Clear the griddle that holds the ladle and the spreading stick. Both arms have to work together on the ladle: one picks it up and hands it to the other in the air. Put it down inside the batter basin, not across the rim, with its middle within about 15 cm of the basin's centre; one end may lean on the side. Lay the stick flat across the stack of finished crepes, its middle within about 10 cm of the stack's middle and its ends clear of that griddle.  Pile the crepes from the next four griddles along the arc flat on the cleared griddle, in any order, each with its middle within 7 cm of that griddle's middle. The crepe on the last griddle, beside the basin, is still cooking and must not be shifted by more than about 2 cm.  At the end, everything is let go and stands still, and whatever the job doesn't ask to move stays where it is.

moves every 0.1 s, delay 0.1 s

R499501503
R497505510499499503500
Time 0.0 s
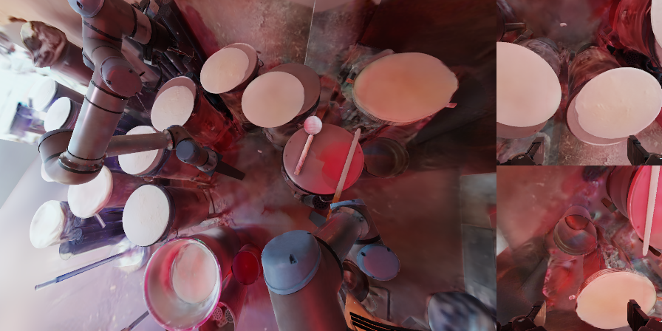C572 R634603268525588541413502550088 L412603394523587543414498550087

R493511521499498507500
R487520535497498511500
R479528551496497515500
R469538566493496518500
R455549579490495520500
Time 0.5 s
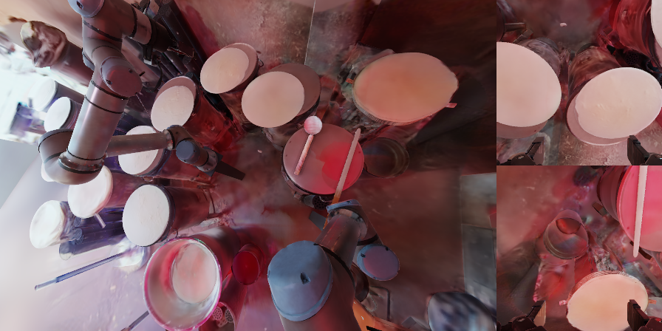C572 R630608278515591539412494548088 L412603394523587543414498550087

R439559589486495520500
R421569595482495519500
R434556573485496514500
R420562573483496512500
R405570570481495510500
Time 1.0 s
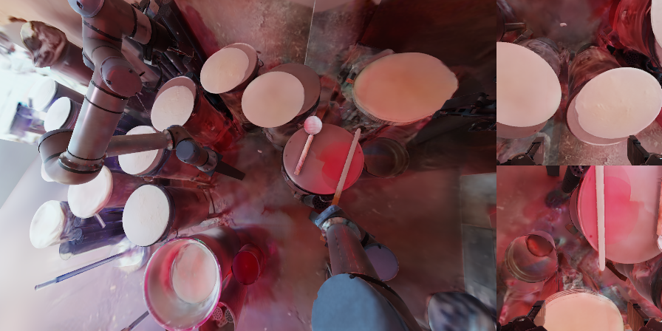C572 R612625303495596526412483545088 L412603394523587543414498550087

R421556554485496507500
R404566553482496505500
R391572547481495503500
R411559535485496501500
R399565530484496499500
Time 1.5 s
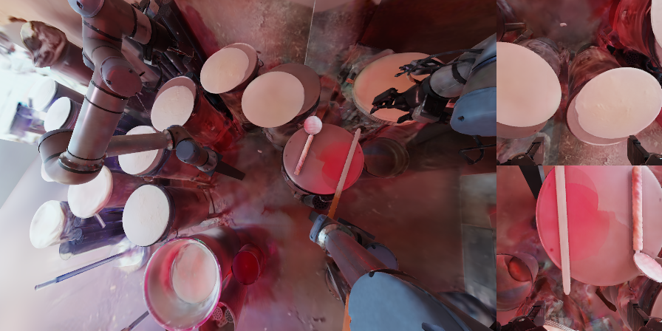C572 R584645320487599507411485544088 L412603394523587543414498550087

R393568523484496497500
R415554516487497497500
R411557510487496496500
R416554504488496496500
R422550500490497495500
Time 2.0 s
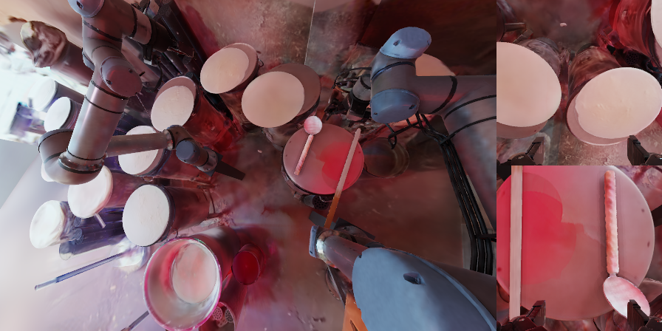C572 R556663326490599492409494542088 L412603394523587543414498550087

R437540498492497496500
R457528498495498497500
R475516499497499498500
R487509500
R494504500
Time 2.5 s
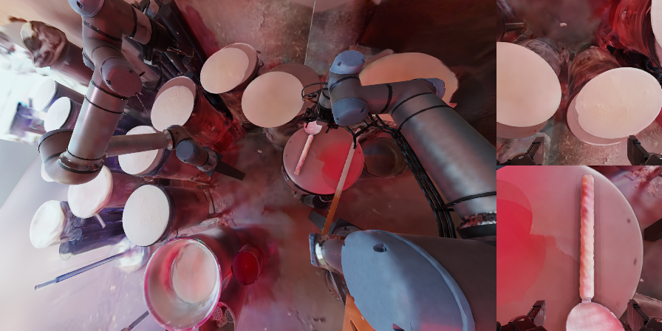C572 R541673325493599485408500540088 L412603394523587543414498550087

R498502500
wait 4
R499513499
R497542495
R495571489
R494578485
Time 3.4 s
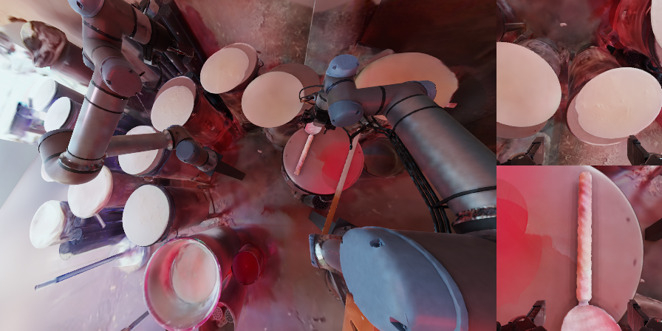C572 R540678325494599485408500540088 L412603394523587543414498550087

R495562487
R496541490
R498523493
R499511496
R499506497
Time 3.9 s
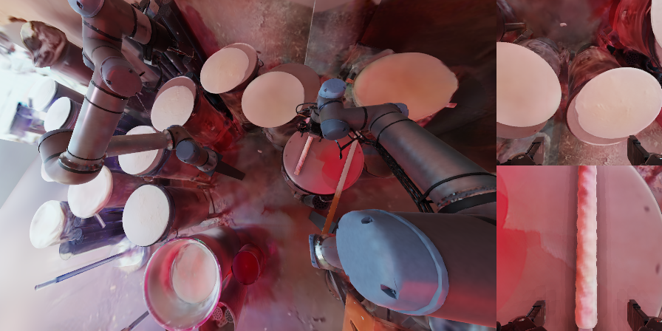C572 R539693322494599485408500540088 L412603394523587543414498550087

R499502498
hold
hold
hold
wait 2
R501498501
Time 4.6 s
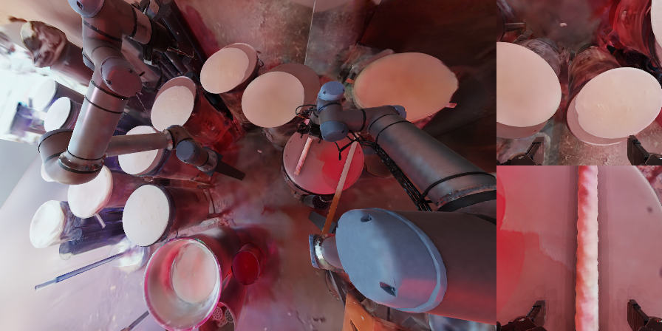C572 R539694321494599484408500540088 L412603394523587543414498550087

R501498502
R501499501
R501499501
hold
hold
R500500500500500500460
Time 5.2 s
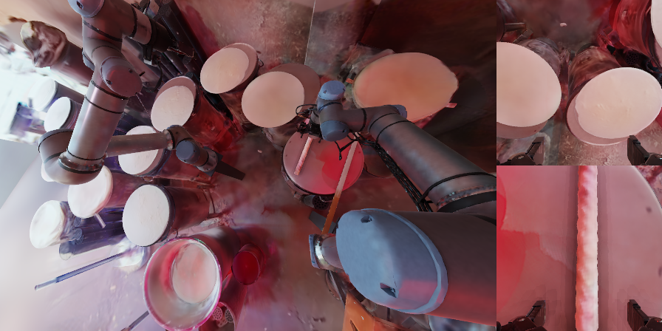C572 R539694322494599485408500540088 L412603394523587543414498550087

R500501500500500500460
R500500500500500500460
hold
R500500500500501500460
R500500500500501500460
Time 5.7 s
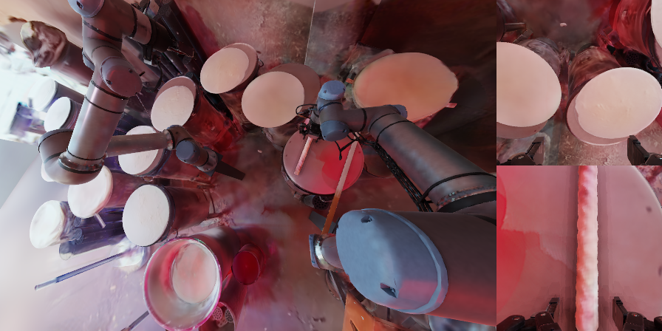C572 R539694322494599485408500540048 L412603394523587543414498550087

R500500500500501500460
R499500500500500500460
R499500500500500500461
R499500499500500500475
R499500499500500500475
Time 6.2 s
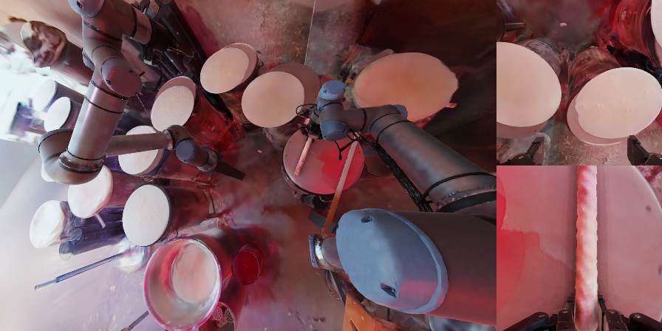C572 R539694322493599485409500540026 L412603394523587543414498550087

R495496499500501500475
R482485498500504500490
R464469496500508500490
R444451492500512500490
R428436486500515500490
R418427478500518500490
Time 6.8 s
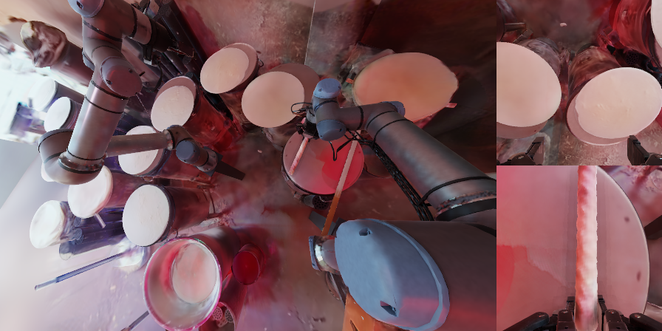C572 R529686320493599486412500547026 L412603394523587543414498550087

R417424472500518500490
R425429470500517500490
R441444474500513500490
R461462481500509500490
R477477488500505500490
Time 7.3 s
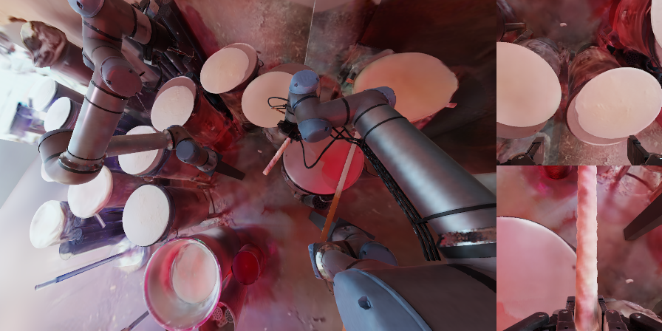C572 R507666313490599487421500561026 L412603394523587543414498550087

R488488494
R494494497
R498497499
R499498500
hold
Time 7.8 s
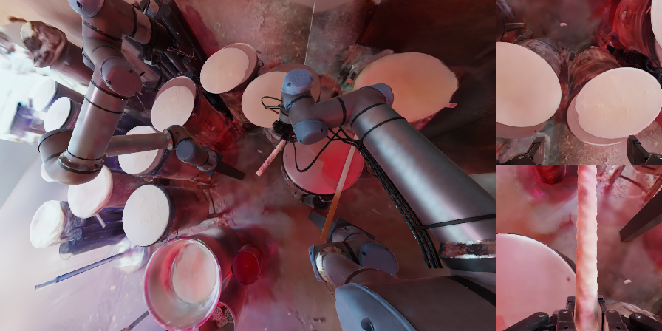C572 R504663311490599487422500563026 L412603394523587543414498550087

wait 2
L504501498
L513505493498502500500
L528510484495503499500
L545517472492505499500
L562524457488507500500
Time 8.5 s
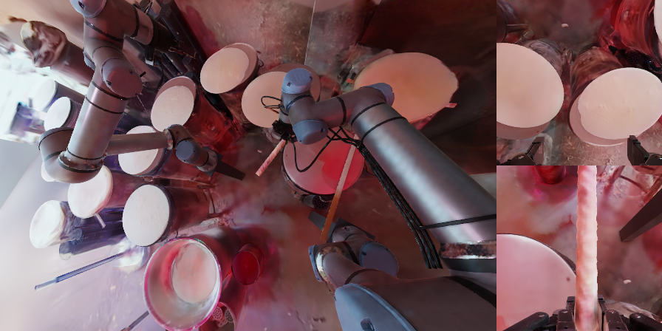C572 R504663311490599487422500563026 L416604392524588540414500552087

L575530441485509501500
L582534425483511503500
L584538409482512505500
L563530425486509505500
L559531414486509507500
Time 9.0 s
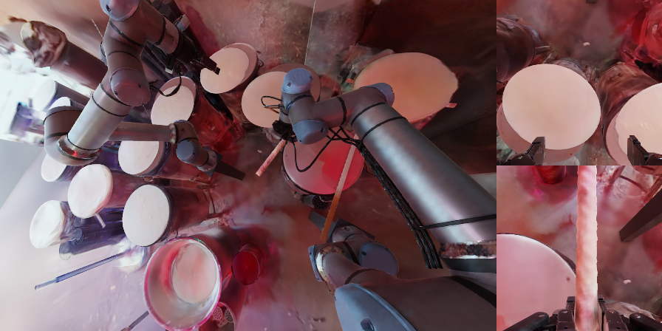C572 R504663311490599487422500563026 L440613372526594523420508560087

L552532404486509509500
L548535390486510512500
L540537379488510514500
L527528405491508511500
L517527404493508512500
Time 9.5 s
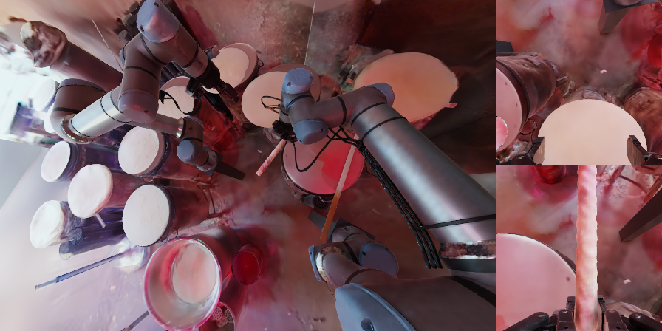C572 R504663311490599487422500563026 L455623341517598507425508566087

L508526406495508513500
L500526405497508514500
L494525408498507514500
L489522418500506513500
L487517433501505510500
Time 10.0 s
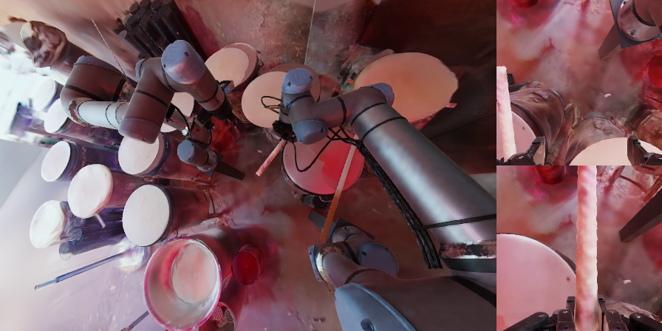C572 R504663311490599487422500563026 L456630314504600502430502572087

L488513452501504508500
L491508470501502505500
L494505483501501503500
L497503491
L499502496
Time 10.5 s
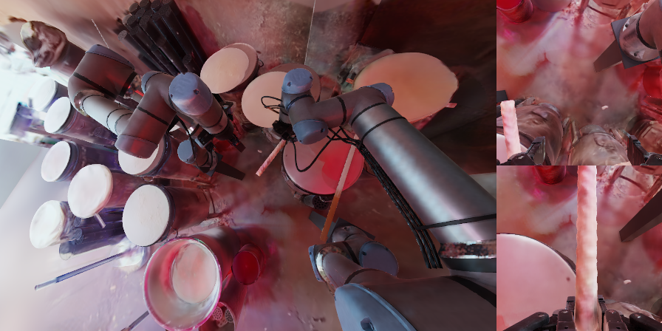C572 R504663311490599487422500563026 L453633302498600503432497574087

L499501498
hold
hold
hold
L508505494501499499500
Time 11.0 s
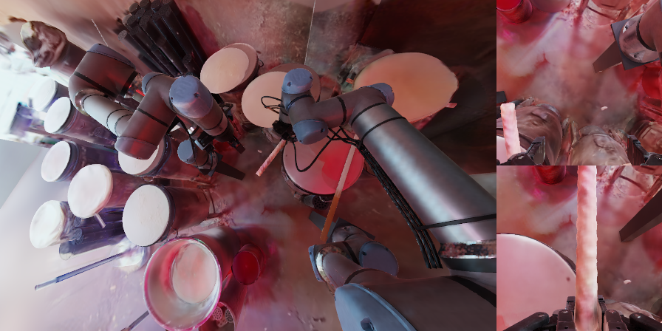C572 R504663311490599487422500563026 L453634302498600503432496573087

L528515478504496496500
L551529454507492492500
L567541432509489488500
L570548419509487486500
L558543425507489487500
L540532445504492490500
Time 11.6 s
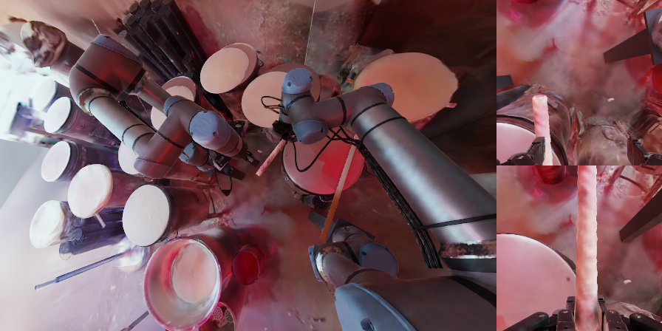C572 R504663311490599487422500563026 L469644285507599512425497566087

L523520465502495493500
L512511481501497496500
L506505491
L503502496
L502500498
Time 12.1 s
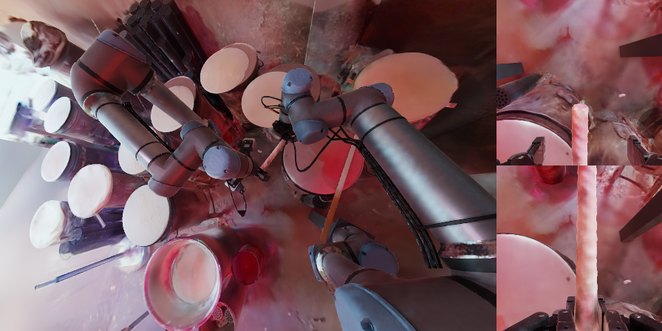C572 R504663311490599487422500563026 L475649277512598514422500563087

hold
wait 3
L504508504
L513529512
L521549522
L521555525
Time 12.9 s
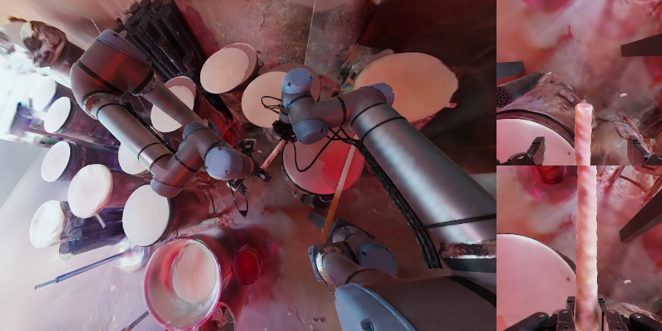C572 R504663311490599487422500563026 L477652278512598514422501563087

L516545521
L510530515
L505517509
L502509505
L500505503
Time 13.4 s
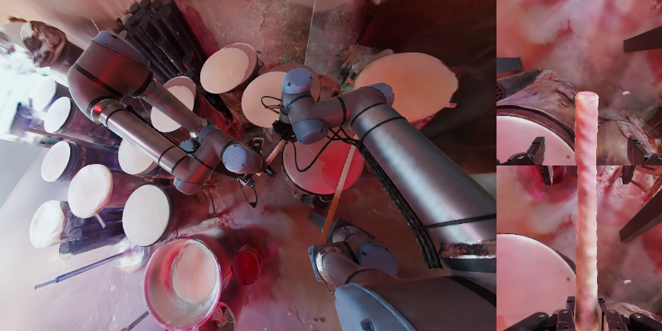C572 R504663311490599487422500563026 L481663283512598514422501563087

L500503501
L499502501
hold
hold
hold
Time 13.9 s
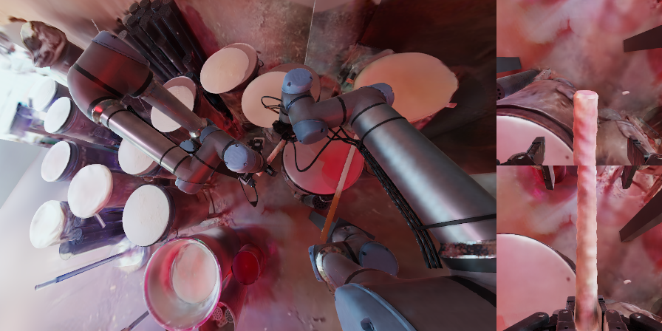C572 R504663311490599487422500563026 L481664283512598514422500563087

L500499499500500500460
L500499499500500500460
L500499499500500500460
L500498500
L500498499500501500460
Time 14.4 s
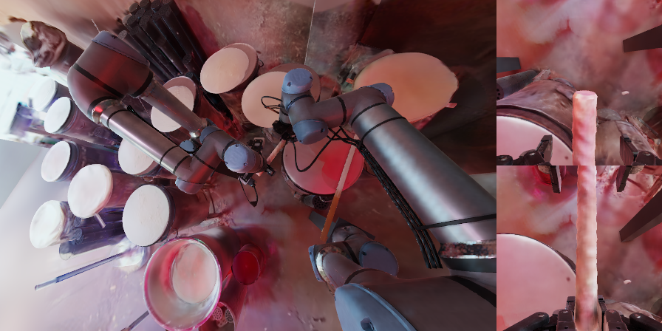C572 R504663311490599487422500563026 L481664283512598514422500563059

L501498500500501500460
L501499500500501500460
L500499500500501500460
L500500500500500500463
L500500500500500500474
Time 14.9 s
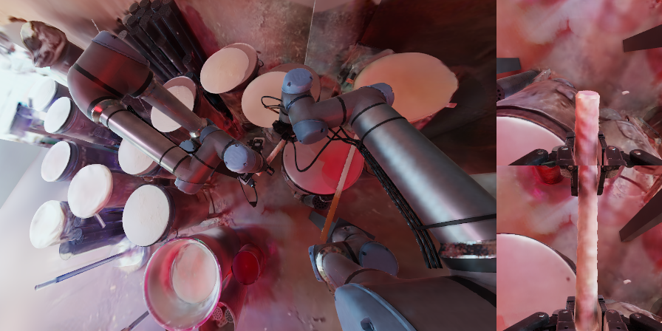C572 R504663311490599487422500563026 L481663283512598514423500564026

L500500500500500500474
R500500500500500500536 L500501500500500500474
R500500500500500500536
R500500500500500500536
R500500500500500500536
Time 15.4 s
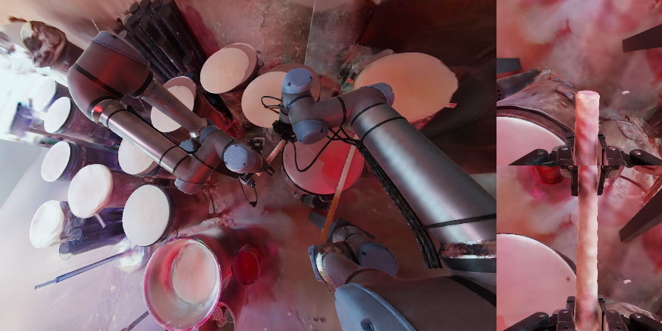C572 R504663311490599487422500563030 L481663283512598514423500564026

R500500500500500500531
R500500500500500500514
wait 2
R501485503
R505454509
R508422512
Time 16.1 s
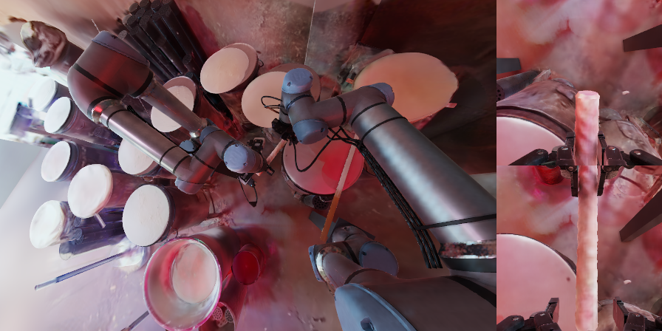C572 R504661312490599487422500563061 L481664283512598514423500564026

R510413511
R509429508
R506452504
R504473502
R502487501
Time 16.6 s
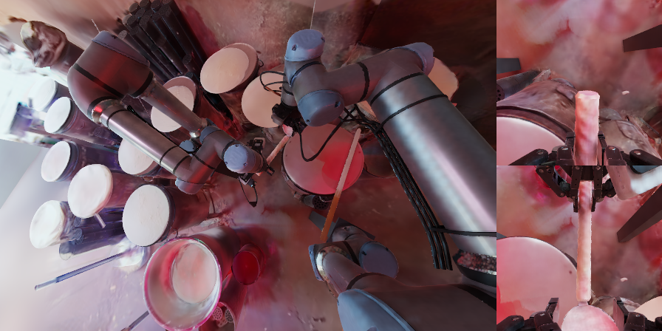C572 R507641314490599487422500563061 L481664283512598514423500564026

R501493500
R501497500
hold
hold
hold
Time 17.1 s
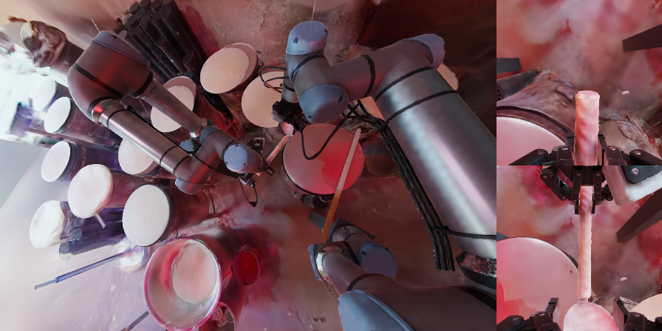C572 R507639314490599487422500563061 L481664283512598514423500564026

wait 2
L500500496
L499501484500502500490
L498502465500504500490
L494504442499507500490
L488506417499511500490
L478509393499514500490
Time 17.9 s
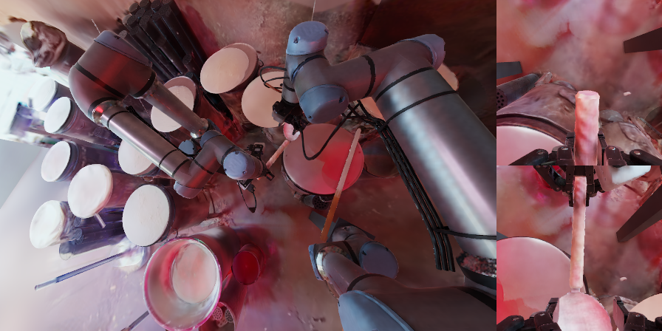C572 R507639315490599487422500563061 L480664273512598513425500567026

L465512373499517500490
L468510397500513500490
L454512386500515500490
L437514377500517501490
L446512401500514500490
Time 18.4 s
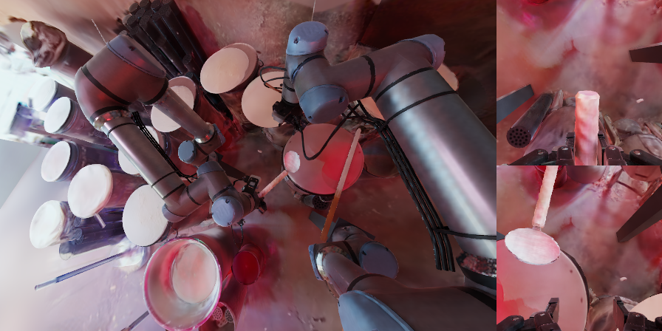C572 R507639315490599487422500563061 L470668240514598511437500577026

L426515389500516501490
L441511419500512500490
L418515406500514500490
L394518397500517500490
L409515416500514500490
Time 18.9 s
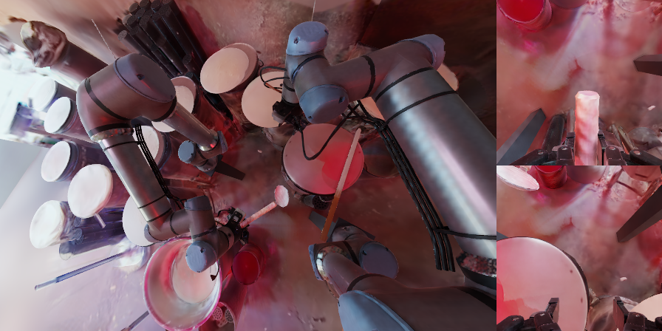C572 R507639314490599487422500563061 L449672210515598509449500586026

L385519412500517500490
L413514438500512500490
L389518435500515500490
L368521437500516500490
L390517451500514500490
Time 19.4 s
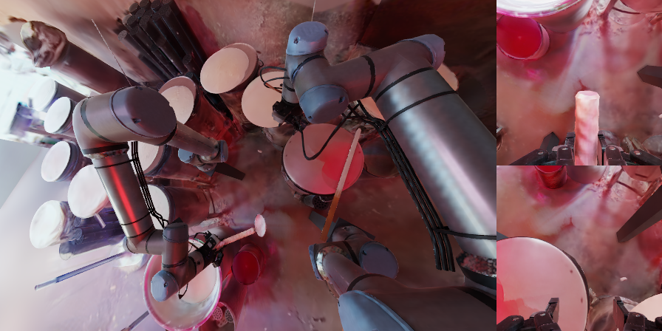C572 R507639314490599487422500563061 L418677186516598507463500593026

L373520455500515500490
L365521464500515500490
L391517474500512500490
L385518481500513500490
L387518489499512499490
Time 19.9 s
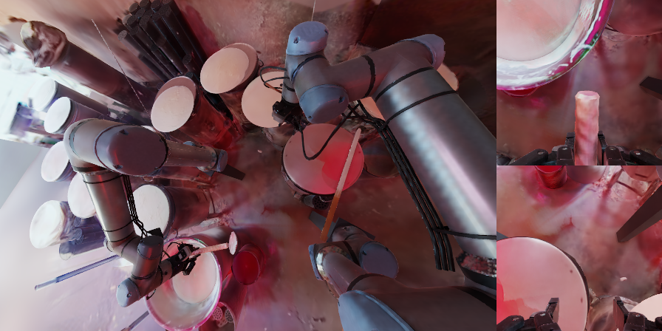C572 R507639314490599487422500563061 L381682174517598504477500597026

L389518494499512499490
L400516499499511499490
L423513501500508500490
L449509502500505500490
L471505501500503500490
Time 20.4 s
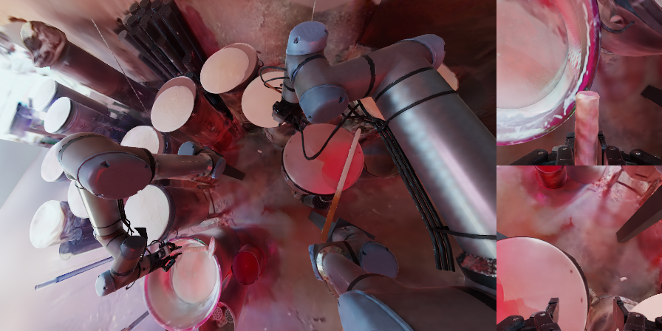C572 R507639314490599487422500563061 L352687173518598502488500599026

L485503501
L493501500
L496501500
L498501500
hold
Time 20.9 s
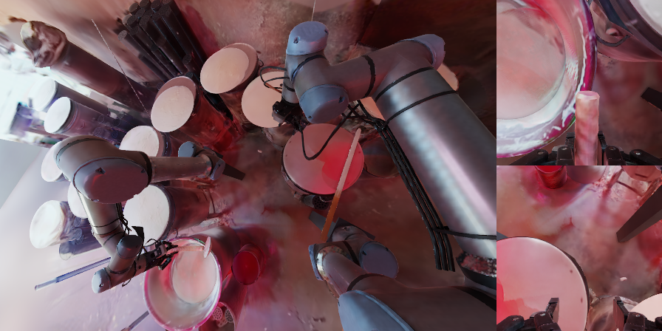C572 R507639315490599487422500563061 L349688174518598502490500599026

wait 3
L497503495500501500490
L488511482500504500490
L474524462500509500490
L458542440500515500490
L444562422500521500490
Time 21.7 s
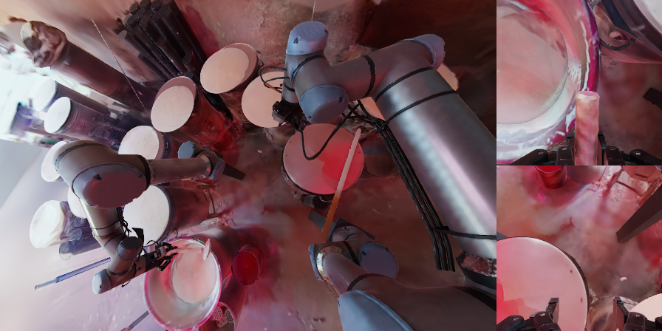C572 R507639315490599487422500563061 L344692168518598501494500600026

L433583409500525500490
L446570428500520500490
L443585427500522500490
L444597430500523500490
L456579446500518500490
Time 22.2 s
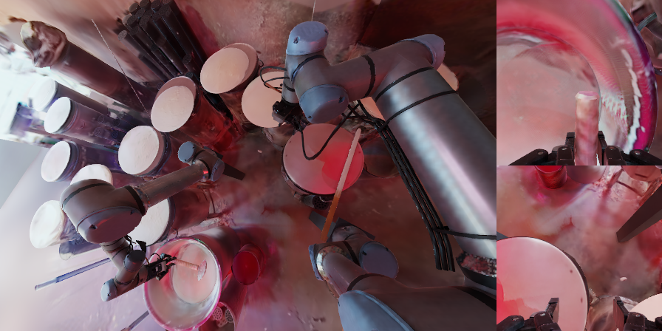C572 R507639315490599487422500563061 L327714144518598497517500599026

L456589447500519500490
L460591454500519500490
L463589459500518500490
L471575468500515500490
L481552479500510500490
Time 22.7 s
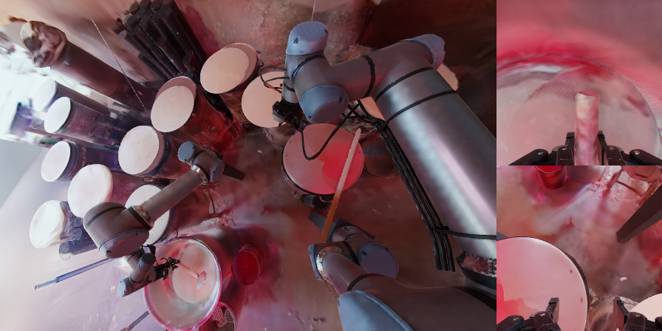C572 R507639315490599487422500563061 L314741129517598493536500593026

L489531488500506500490
L494516494500503500490
L497508497
L499503499
hold
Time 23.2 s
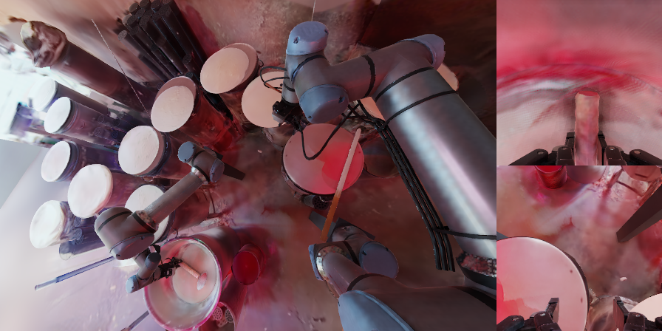C572 R507639315490599487422500563061 L311749127516598492540500591026

hold
hold
hold
L500499500500500500527
L500499500500500500527
L500499500500500500527
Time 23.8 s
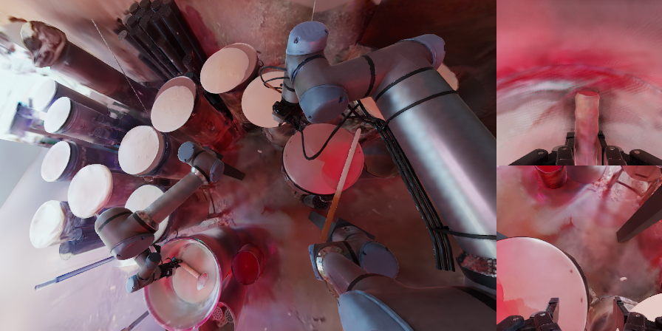C572 R507639315490599487422500563061 L311749126516598492541500591026

L500499500500500500527
L500499500500500500522
L500499500500500500506
hold
hold
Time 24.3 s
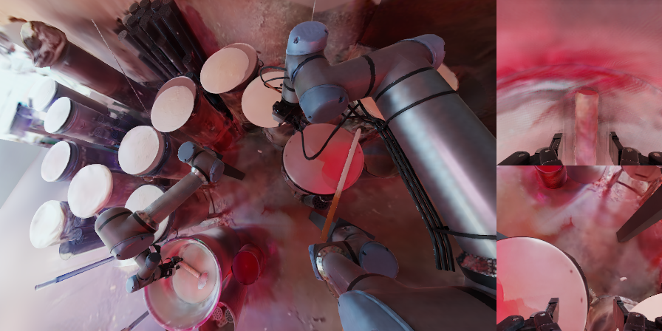C572 R507639315490599487422500563061 L311748127516598492541500591053

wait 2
L500486502
L501453507
L504411516
L509376526
L508393524
L512391529
L512412527
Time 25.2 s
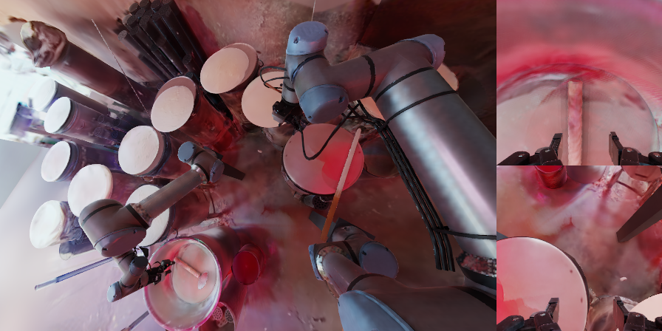C572 R507639315490599487422500563061 L313721132516598492541500591053

L509437521
L507460514
L504479508
L502490504
L501496502
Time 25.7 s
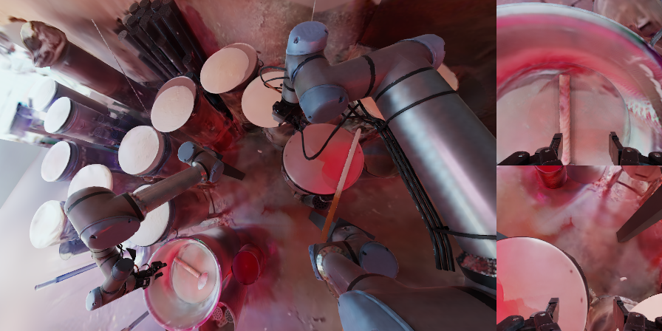C572 R507639315490599487422500563061 L315705137516598492541500591053

hold
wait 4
R505500499
R519502495501498500500
R540505488503497500500
R563509479505494500500
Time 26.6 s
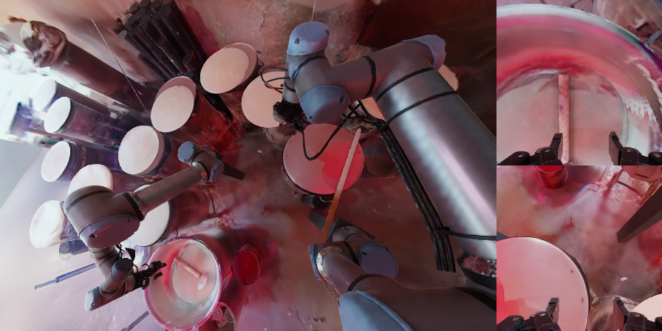C572 R509640314490599487422500562061 L315705137516598492541500591053

R585516467506493500500
R600524453507491499500
R609534439508489498500
R585529449506491498500
R584537439506490497500
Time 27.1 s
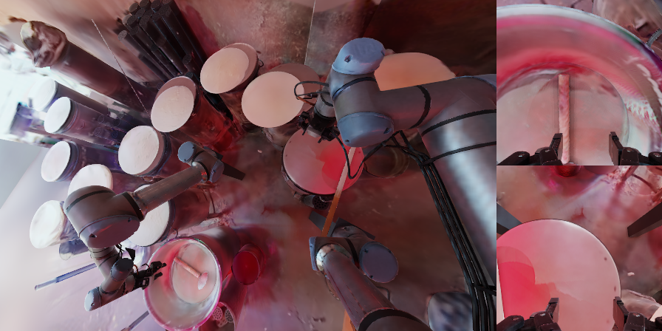C572 R537646301492599493417497555061 L315705137516598492541500591053

R579545432506490496500
R579555421506489495500
R574563416506489495500
R563566416505489495500
R551564423504490495500
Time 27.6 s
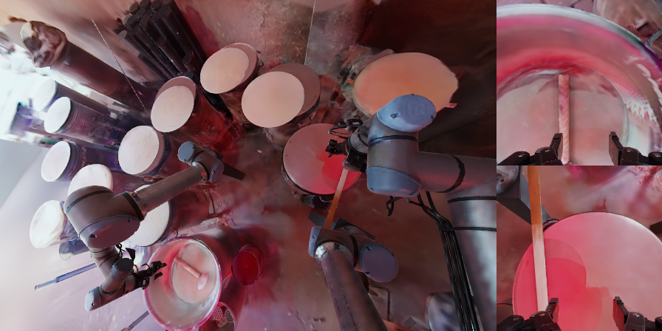C572 R560661280496600499411497546061 L315705137516598492541500591053

R538557436502492495500
R525544452501494496500
R515530469501496497500
R508517482
R504509491
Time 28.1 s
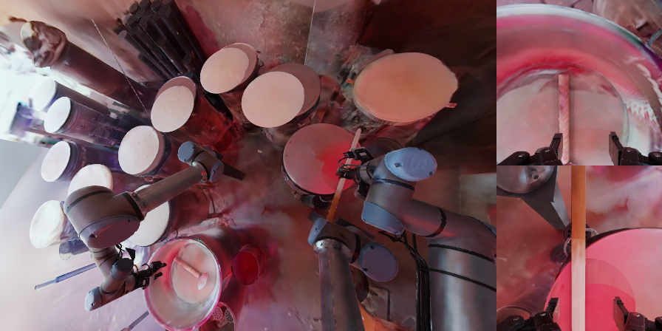C572 R569675264500600501408500539061 L315705137516598492541500591053

R503504496
R502502499
hold
hold
hold
